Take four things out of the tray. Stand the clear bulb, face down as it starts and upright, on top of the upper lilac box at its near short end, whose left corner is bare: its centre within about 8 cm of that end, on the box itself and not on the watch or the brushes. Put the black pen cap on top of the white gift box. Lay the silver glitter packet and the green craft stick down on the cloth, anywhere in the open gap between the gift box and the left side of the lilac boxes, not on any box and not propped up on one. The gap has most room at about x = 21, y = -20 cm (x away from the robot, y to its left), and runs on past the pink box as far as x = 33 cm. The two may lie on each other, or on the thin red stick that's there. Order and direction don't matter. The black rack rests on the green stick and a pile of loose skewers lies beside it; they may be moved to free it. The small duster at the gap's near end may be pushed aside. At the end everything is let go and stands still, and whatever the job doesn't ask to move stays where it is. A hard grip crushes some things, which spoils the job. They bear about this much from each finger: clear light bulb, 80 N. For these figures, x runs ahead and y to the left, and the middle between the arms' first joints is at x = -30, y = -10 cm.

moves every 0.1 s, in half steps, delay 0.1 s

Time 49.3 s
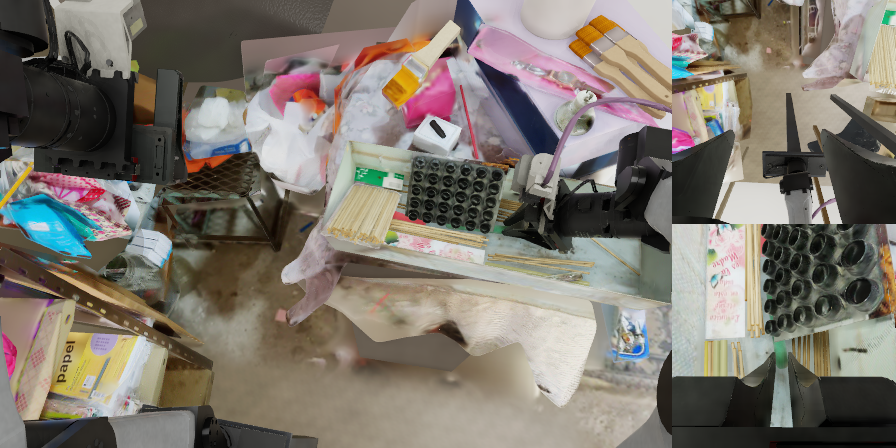C565 R549668321423556531531492595012 L438605317504587549599504485087

R575508489502504481500
R593508486502504477500
R601508484503502475500
R596508479501502473500
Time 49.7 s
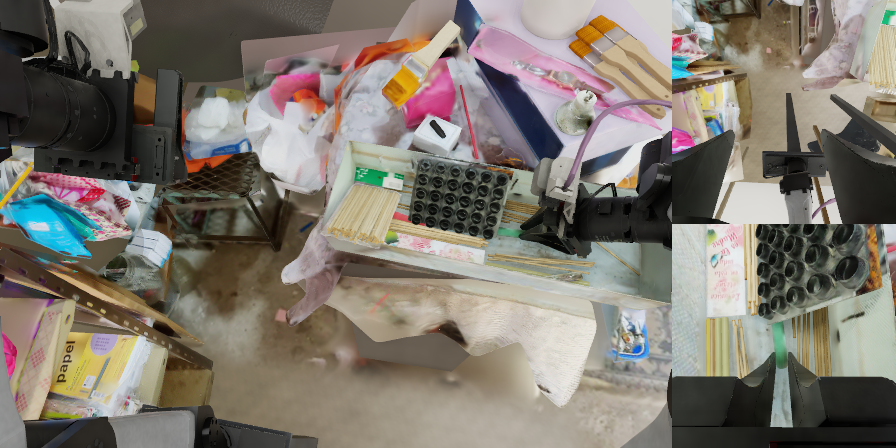C565 R556668319424557531533492594012 L438605317504587549599504485087

R591508474499500474500
R568506481498498478500
R556496483499498482500
R548486485499498482500
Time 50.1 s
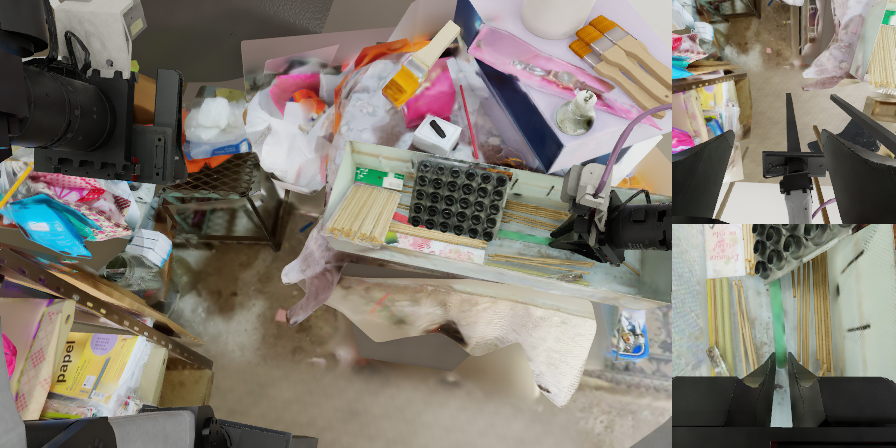C565 R565668315428562531534493594012 L438605317504587549599504485087

R542458486499500486500
R533432492502498489500
R524436506509498492500
R516446519519498494500
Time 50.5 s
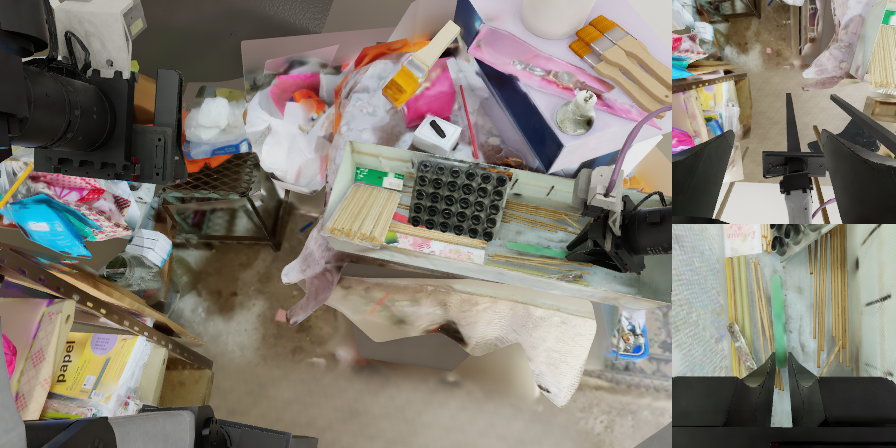C565 R570666310431568524533501594012 L438605317504587549599504485087

R510458518518500497500
R507458517518500499500
R505456517518500500500
R506456519518502500500
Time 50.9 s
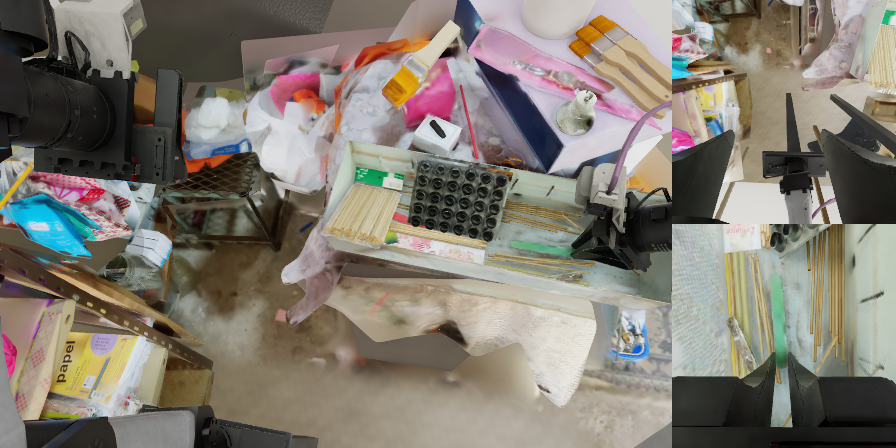C565 R571665310432569523532500595012 L438605317504587549599504485087

R503458518518502500500
R501462514516502501500
R498468513513500502500
R498482511508500500500
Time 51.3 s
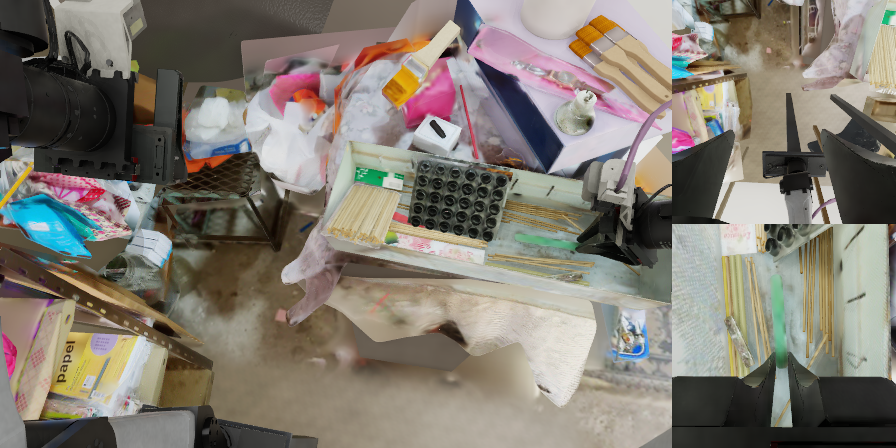C565 R572661312432568528533493594012 L438605317504587549599504485087

R498494502
hold
hold
hold
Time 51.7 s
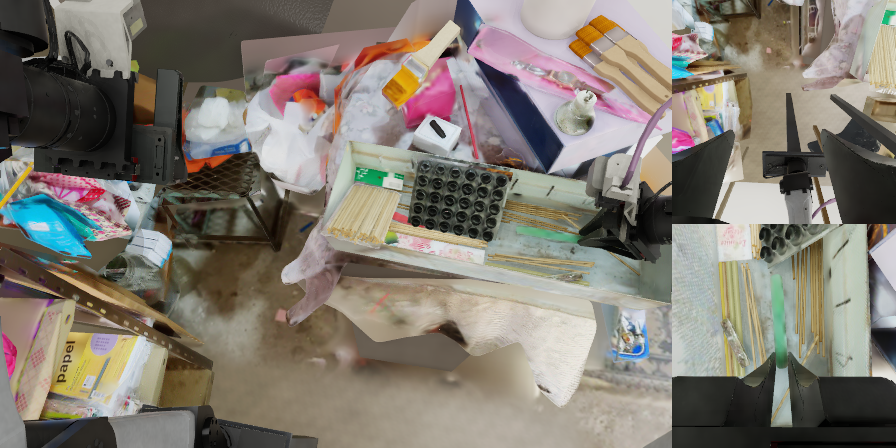C565 R572660313432567529533492594012 L438605317504587549599504485087

R500504498
R500504498
R487470498502510502500
R476436501507518505500
R456406503509530506500
R438400506508540509500
R420416507500546512500
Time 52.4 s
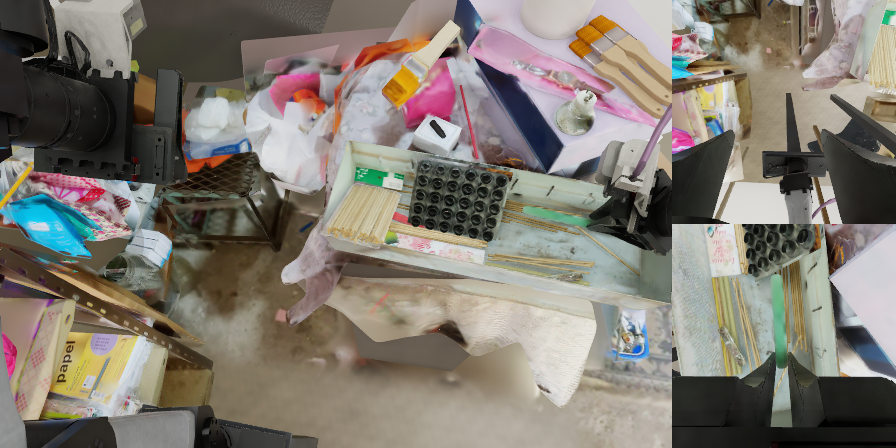C565 R570644316440565547543476587012 L438605317504587549599504485087

R410434507491550518500
R416462508483554518500
R429484514476558515500
R445504521474562511500
